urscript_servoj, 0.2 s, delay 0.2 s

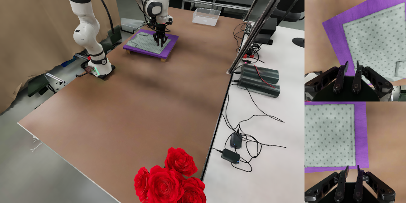R joints 25 11 26 -127 -10 136 -34, 345 -127 155, 0 0 -100, 100 2 0, 36. L joints 33 18 -103 -138 23 125 -72, 168 109 184, -2 9 -100, -23 -97 -8, 36. Camera 816 -1091 779, -30 50 -81, 87 49 -2
servoj([0.4302, 0.1908, 0.4587, -2.2135, -0.1659, 2.3671, -0.6013]) # right
rq_move(152) # right
servoj([0.5771, 0.3168, -1.8049, -2.4014, 0.4076, 2.1890, -1.2608]) # left
rq_move(154) # left

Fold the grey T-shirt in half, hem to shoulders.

servoj([0.6425, 0.4598, -1.7225, -2.4067, 0.6087, 2.2410, -0.8325]) # left
rq_move(153) # left
